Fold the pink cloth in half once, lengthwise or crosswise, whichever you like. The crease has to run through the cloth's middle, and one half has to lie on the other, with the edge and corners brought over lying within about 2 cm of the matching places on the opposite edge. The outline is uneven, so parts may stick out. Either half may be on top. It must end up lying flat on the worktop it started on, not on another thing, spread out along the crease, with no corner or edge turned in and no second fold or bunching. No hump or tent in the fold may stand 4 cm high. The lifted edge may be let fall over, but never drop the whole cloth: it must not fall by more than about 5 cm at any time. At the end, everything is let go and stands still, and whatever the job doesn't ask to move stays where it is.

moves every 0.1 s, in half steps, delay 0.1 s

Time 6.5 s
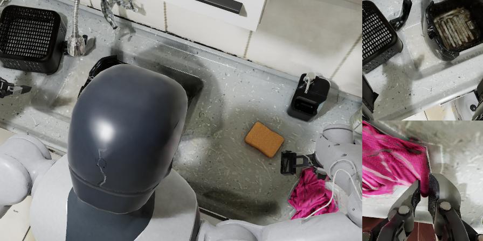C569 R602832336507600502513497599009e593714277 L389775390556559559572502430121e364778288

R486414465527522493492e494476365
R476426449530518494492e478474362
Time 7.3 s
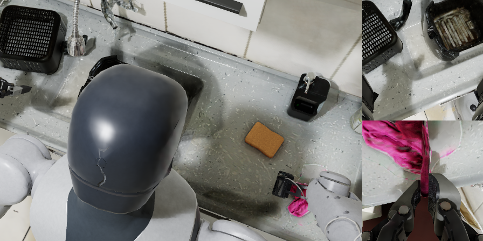C569 R595818315517595525532471590009e584700245 L389775390556559559572502430121e364778288

R485530444501508502492e491478511
R487536443498508501492
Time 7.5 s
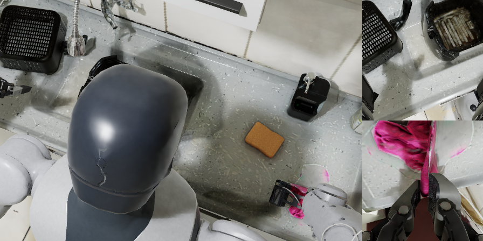C569 R594821310518595526534469589009e583698245 L389775390556559559572502430121e364778288

R485538450498506501492
R490522472
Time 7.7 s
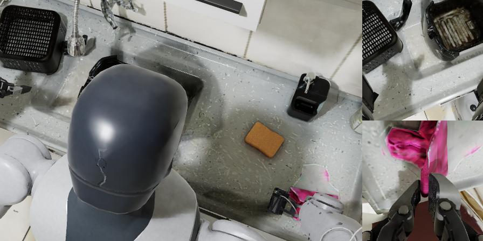C569 R593824305518595525537469588009e583697246 L389775390556559559572502430121e364778288

R490520478499504503492
R493522481501506504492
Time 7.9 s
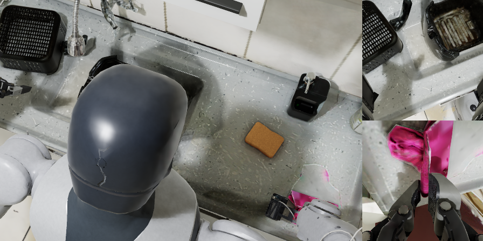C569 R592826302518595524538470588009e583698246 L389775390556559559572502430121e364778288

R493524481
R495518485501504502492
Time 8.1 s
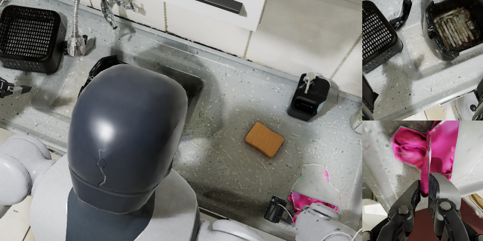C569 R591829299518595524540471587009e584699246 L389775390556559559572502430121e364778288

R496514489
R497512492e505502509
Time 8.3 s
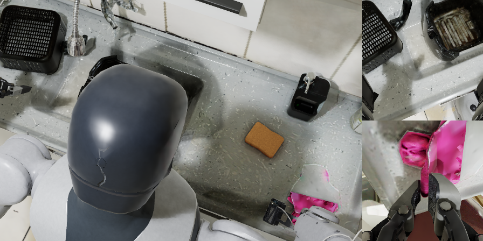C569 R590830298517596524541471586009e584700247 L389775390556559559572502430121e364778288

R500510494502502499492e504502511
R499510492
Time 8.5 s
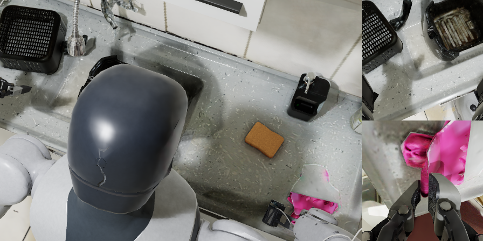C569 R590832297517595524542470586009e585700247 L389775390556559559572502430121e364778288

R499508492501502502492
R497508492
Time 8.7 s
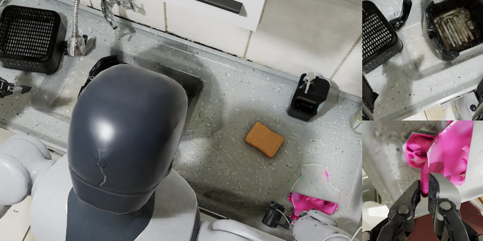C569 R590832297517595525542470586009e585700248 L389775390556559559572502430121e364778288

R497508492
R498506494
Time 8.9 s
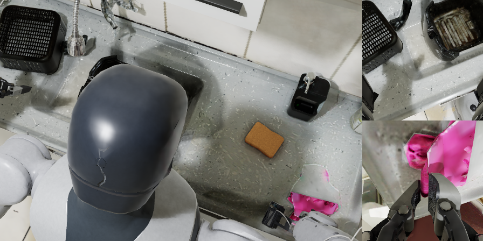C569 R590833296517595525542470585009e585701248 L389775390556559559572502430121e364778288

R499504496
R499504496
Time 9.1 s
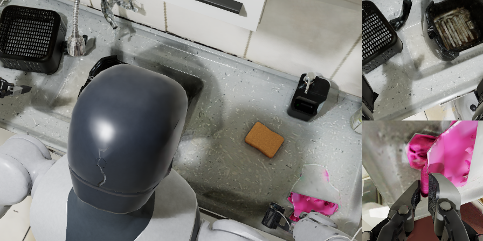C569 R590833296517595525542470585009e585701248 L389775390556559559572502430121e364778288

R499504496
hold
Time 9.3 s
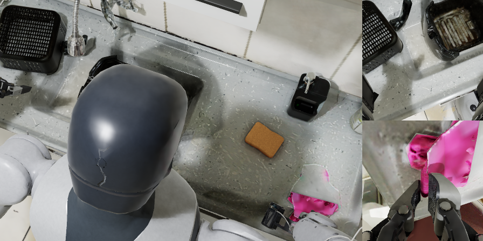C569 R590833296517595525543470585009e585701248 L389775390556559559572502430121e364778288

hold
hold
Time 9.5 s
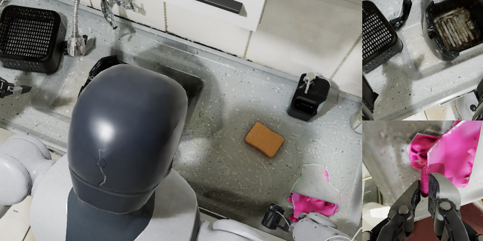C569 R589833295517595525543470585009e585701248 L389775390556559559572502430121e364778288

hold
hold
R501500502500502500522
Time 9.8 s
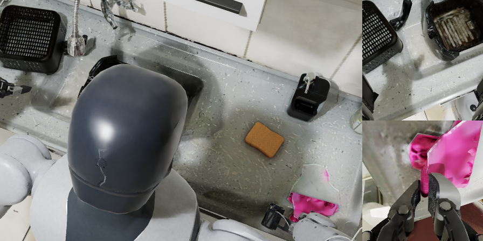C569 R589834295517595525543470585009e586701248 L389775390556559559572502430121e364778288

R501500502500502500522
R501498502500500500516
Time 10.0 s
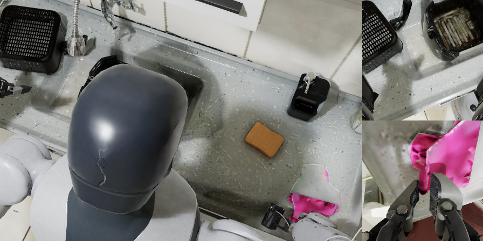C569 R589834295517596524543471585019e586701248 L389775390556559559572502430121e364778288

hold
hold
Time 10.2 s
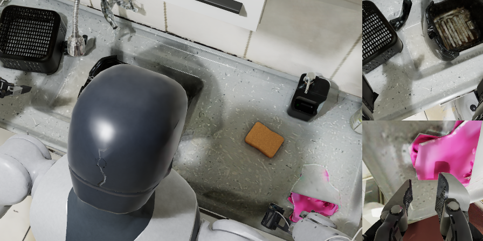C569 R589834295517596524543471585029e586701248 L389775390556559559572502430121e364778288

hold
hold
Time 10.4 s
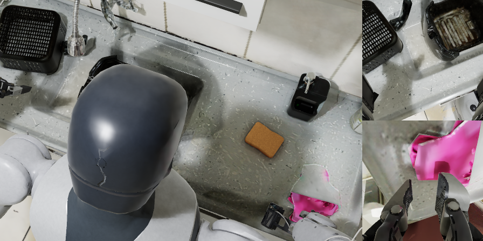C569 R589834295517596524543471585029e586701248 L389775390556559559572502430121e364778288

R493460511501496515531
R484420520504492530531
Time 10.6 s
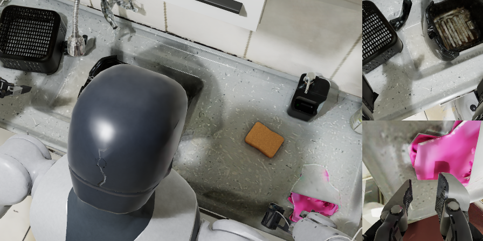C569 R588833295513596524544472586034e584699248 L389775390556559559572502430121e364778288

R495396529506490530540
R498396526503490528534e436420516
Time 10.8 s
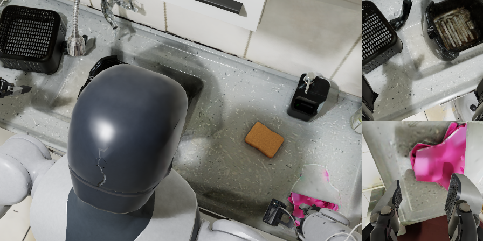C569 R585824298499597526544477587061e579692248 L389775390556559559572502430121e364778288

R507436519503494514522e462452519
R513480502500498500508
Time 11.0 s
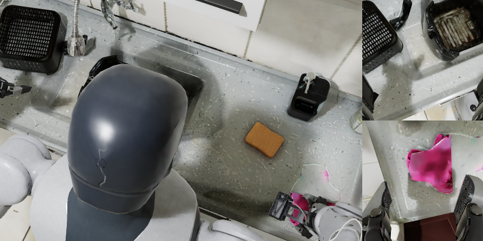C569 R584815301489596527544480588085e574685248 L389775390556559559572502430121e364778288

hold
hold
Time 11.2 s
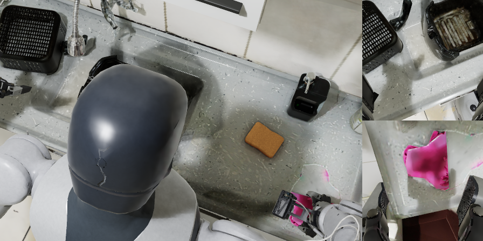C569 R585813301489596527543480588089e573684249 L389775390556559559572502430121e364778288

hold
hold
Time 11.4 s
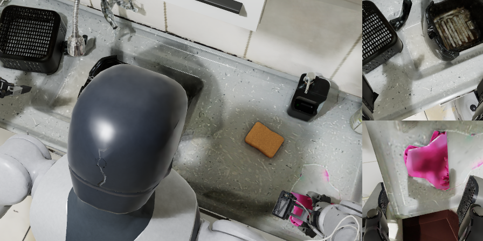C569 R585813301489596527543480588089e573684249 L389775390556559559572502430121e364778288

hold
hold
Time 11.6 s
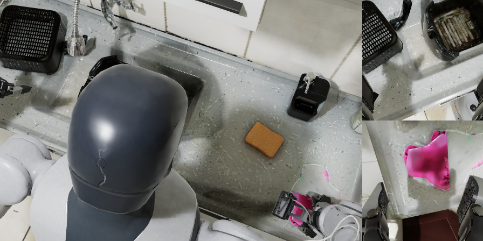C569 R585813300489596527543480588089e573684249 L389775390556559559572502430121e364778288

hold
hold
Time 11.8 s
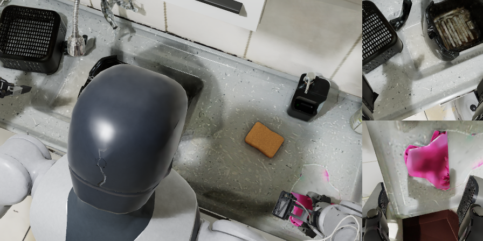C569 R585813300489596527543480588089e573684249 L389775390556559559572502430121e364778288

hold
hold
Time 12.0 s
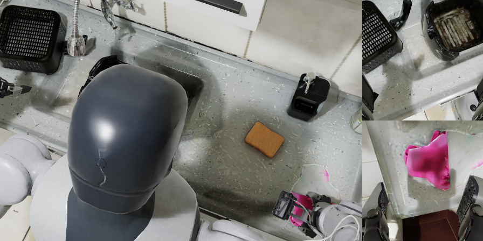C569 R585813300489596527543480588089e573684249 L389775390556559559572502430121e364778288

hold
hold
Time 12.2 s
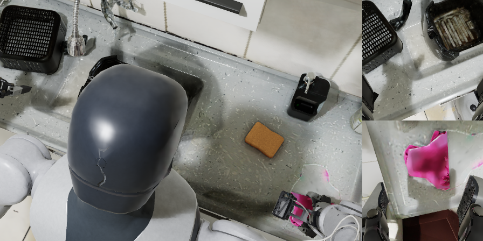C569 R585813300489596527543480588089e573684249 L389775390556559559572502430121e364778288

hold
hold
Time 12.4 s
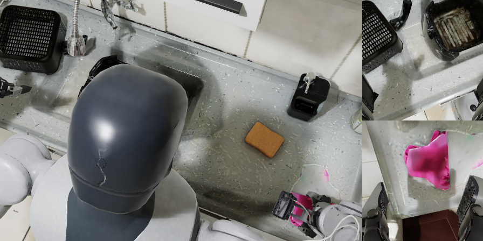C569 R585813300489596527543480588089e573684249 L389775390556559559572502430121e364778288

done
